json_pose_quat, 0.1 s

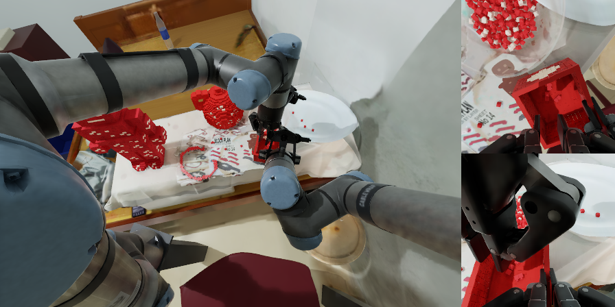R 442 24 69, 68 4 -74, 4 -100 -2, 7. L 461 81 99, -19 8 -98, -39 -92 0, 24. Camera 121 27 654, 42 25 -88, 27 -95 -14
{"right": {"position": [0.442, 0.024, 0.069], "rotation": [0.016, -0.931, -0.016, -0.363], "gripper": 0.007}, "left": {"position": [0.461, 0.081, 0.099], "rotation": [0.019, -0.975, 0.199, 0.099], "gripper": 0.024}}

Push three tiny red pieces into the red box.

{"right": {"position": [0.443, 0.024, 0.069], "gripper": 0.000}, "left": {"position": [0.462, 0.082, 0.106], "rotation": [0.020, -0.975, 0.198, 0.100]}}
